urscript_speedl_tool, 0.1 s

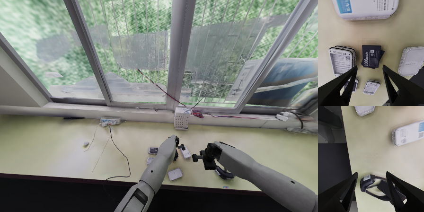R 321 775 292, 0 100 0, 0 0 100, 71. L 102 855 390, 1 100 0, 20 0 -98, 64. Base. Camera 905, 0 64 77, 100 0 0

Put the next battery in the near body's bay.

speedl(in_tool([0.000, 0.000, 0.000, 0.00, 0.00, 0.00]), a=5) # right
rq_move(51) # right
speedl(in_tool([0.004, -0.005, 0.021, 0.06, -0.01, 0.01]), a=5) # left
rq_move(73) # left
set_base([0.000, 0.000, 0.00])
